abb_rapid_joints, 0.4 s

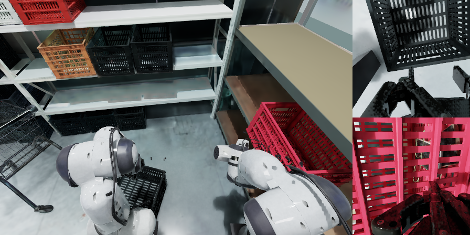R joints -45 -24 63 -159 -57 120 47, 364 -414 744, 13 -92 -38, -6 38 -92, 0. L joints 3 5 6 -163 -5 164 125, 339 356 544, -4 -2 -100, 92 -40 -3, 61. Camera -129 78 1607, 68 3 -73, 3 -100 -1
T_ROB_R: MoveAbsJ [-44.6,-23.7,63.2,-159.5,-57.0,120.2,46.9], vmax, fine, tool0;
T_ROB_R: g_MoveTo 0.0;
T_ROB_L: MoveAbsJ [2.9,4.7,5.6,-163.0,-4.8,164.5,124.7], vmax, fine, tool0;
T_ROB_L: g_MoveTo 61.1;

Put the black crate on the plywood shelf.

T_ROB_R: MoveAbsJ [-47.1,-23.4,62.5,-159.9,-60.3,122.1,47.8], vmax, fine, tool0;
T_ROB_L: MoveAbsJ [10.4,15.0,3.1,-162.2,-11.0,173.3,134.3], vmax, fine, tool0;
T_ROB_L: g_MoveTo 61.6;
